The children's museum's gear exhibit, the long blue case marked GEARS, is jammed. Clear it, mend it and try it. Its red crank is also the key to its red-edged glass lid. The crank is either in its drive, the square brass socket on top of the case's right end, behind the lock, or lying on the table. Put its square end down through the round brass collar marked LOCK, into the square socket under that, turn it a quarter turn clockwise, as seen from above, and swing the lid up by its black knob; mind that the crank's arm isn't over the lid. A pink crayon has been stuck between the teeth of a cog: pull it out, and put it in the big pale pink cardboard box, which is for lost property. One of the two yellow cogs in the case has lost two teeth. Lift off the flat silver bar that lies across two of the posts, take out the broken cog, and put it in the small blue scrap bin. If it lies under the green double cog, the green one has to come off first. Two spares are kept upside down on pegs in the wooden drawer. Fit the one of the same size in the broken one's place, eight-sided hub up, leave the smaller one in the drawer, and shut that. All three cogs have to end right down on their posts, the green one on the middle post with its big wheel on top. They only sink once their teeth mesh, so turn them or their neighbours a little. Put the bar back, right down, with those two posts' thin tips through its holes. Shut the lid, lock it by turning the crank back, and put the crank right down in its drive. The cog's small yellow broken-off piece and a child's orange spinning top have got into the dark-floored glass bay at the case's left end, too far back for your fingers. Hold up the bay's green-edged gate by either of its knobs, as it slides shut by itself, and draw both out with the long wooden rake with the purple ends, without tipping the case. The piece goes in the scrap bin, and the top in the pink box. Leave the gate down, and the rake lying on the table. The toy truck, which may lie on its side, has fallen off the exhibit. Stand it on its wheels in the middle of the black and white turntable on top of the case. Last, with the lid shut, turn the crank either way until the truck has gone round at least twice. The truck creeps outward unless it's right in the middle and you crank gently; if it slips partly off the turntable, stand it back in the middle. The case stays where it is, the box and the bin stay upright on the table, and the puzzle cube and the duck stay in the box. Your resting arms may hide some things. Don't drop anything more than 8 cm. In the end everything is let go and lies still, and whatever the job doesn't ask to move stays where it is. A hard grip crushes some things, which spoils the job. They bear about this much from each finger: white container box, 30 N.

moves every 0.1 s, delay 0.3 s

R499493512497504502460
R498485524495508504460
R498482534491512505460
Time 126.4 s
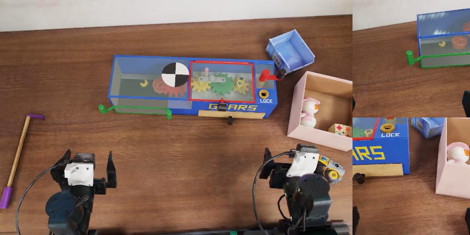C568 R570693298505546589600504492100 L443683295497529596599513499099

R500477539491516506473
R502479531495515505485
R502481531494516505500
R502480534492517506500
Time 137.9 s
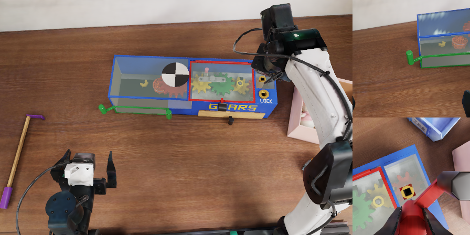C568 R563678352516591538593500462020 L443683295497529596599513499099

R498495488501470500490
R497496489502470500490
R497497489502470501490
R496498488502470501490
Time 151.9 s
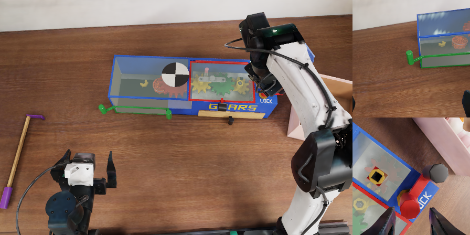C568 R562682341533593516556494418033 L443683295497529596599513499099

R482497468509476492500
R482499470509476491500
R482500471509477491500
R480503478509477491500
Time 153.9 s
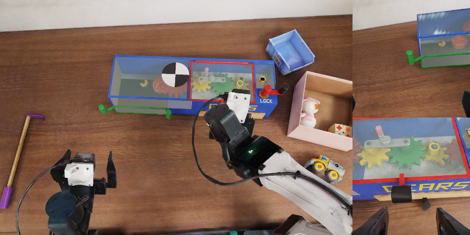C568 R533688325505565576599503490046 L443683295497529596599513499099

R496507499498497497500
R496507499498498498500
R496507499498498498500
R496507499498498498500
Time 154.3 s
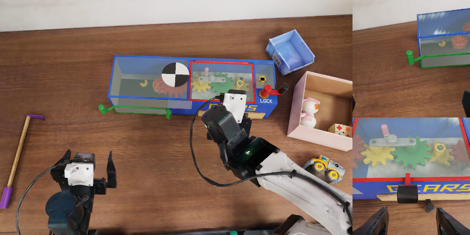C568 R531689326504564577600502493046 L443683295497529596599513499099

R497505499
R498502500
R498501500
hold
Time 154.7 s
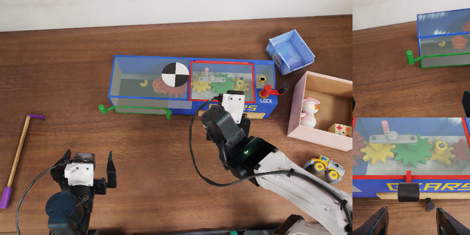C568 R531690325504565576600500494046 L443683295497529596599513499099

hold
hold
hold
R501503507
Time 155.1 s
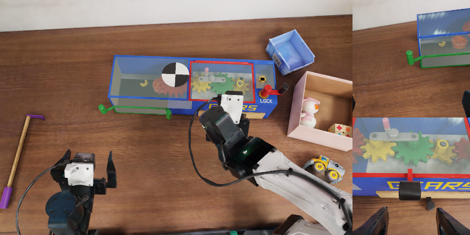C568 R531690325504566575600499495046 L443683295497529596599513499099

R502506513500500502500
R504509515
R506509513
R505508511
R503507509
R503506509
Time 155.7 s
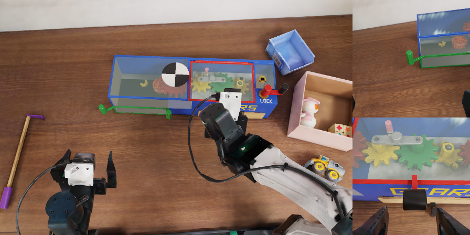C568 R530692328503565576600501496046 L443683295497529596599513499099

R503505509500501499500
R504504510
R504502509
R505499508
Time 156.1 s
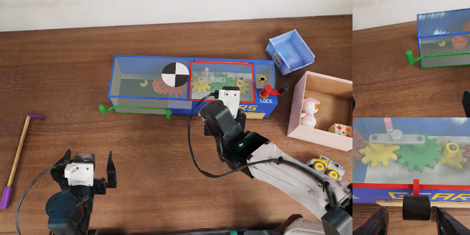C568 R529695331502566575600500497046 L443683295497529596599513499099

R504497506
R504496506
R503496506
R503496506
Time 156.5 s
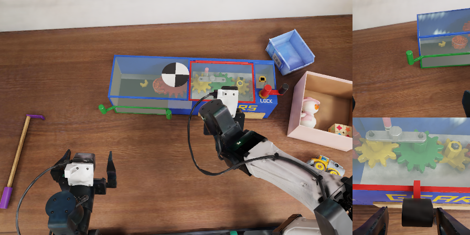C568 R529697332503566575600499497046 L443683295497529596599513499099

R502496505
R500495504
R499495503
R499497502
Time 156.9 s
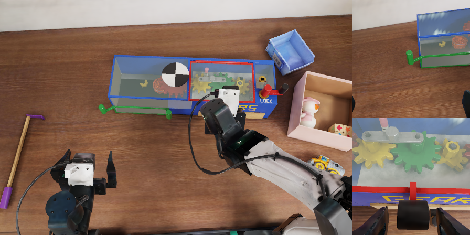C568 R530697332504566575600499496046 L443683295497529596599513499099

hold
hold
hold
R500499500500500500474
